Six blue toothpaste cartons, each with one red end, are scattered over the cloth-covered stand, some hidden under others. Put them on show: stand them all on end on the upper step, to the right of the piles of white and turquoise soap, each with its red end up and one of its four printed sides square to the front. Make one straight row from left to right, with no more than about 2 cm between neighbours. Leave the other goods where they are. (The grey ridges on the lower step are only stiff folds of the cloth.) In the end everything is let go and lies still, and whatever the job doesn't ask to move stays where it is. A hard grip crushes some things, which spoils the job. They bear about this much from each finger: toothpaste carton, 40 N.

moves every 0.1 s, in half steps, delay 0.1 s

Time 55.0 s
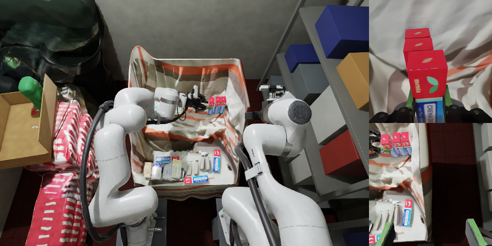C561 R586711373501587549600498502090e572670223 L549789437596529497497500400036e442696358

L496500515
L496500513
L496500513
L495500511
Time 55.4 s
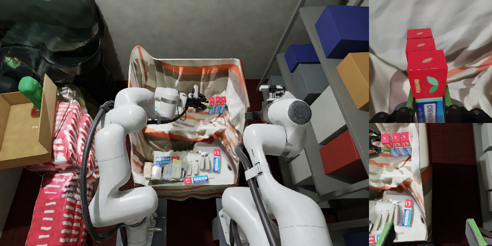C561 R586711373501587549600498502090e572670223 L549789438596529498497500400036e442696358

L497500508
L499500506
hold
hold
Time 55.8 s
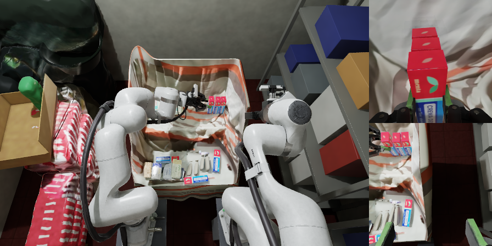C561 R586711373501587549600498502090e572670223 L548789439595530499499500400036e442696358

hold
L497502496
hold
hold
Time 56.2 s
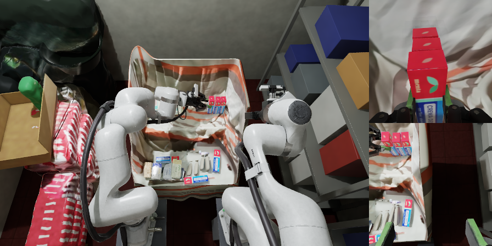C561 R586711373501587549600498502090e572670223 L549789439595530499499499400036e443696358

hold
L500506500
L504510499
L504512499
L504512499
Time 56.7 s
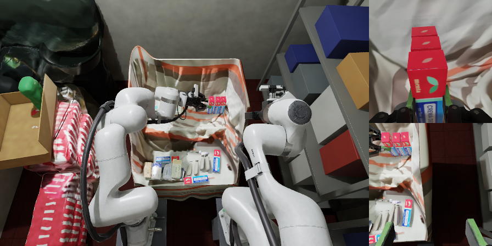C561 R586711373501587549600498502090e572670223 L549790439595531498498499400036e443697358

L502508502
L503504504
L502504502502500498523
L502504502502500498523
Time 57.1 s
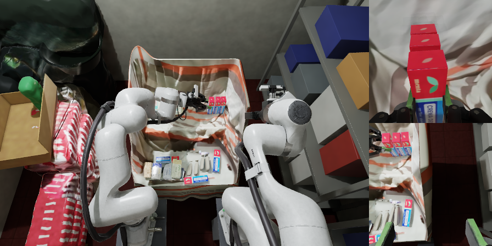C561 R586711373501587549600498502090e572670223 L549791439595531498499499400036e443697358

L500502502502500498523
L500498502502500500516
L500492502502500500506
L498484500
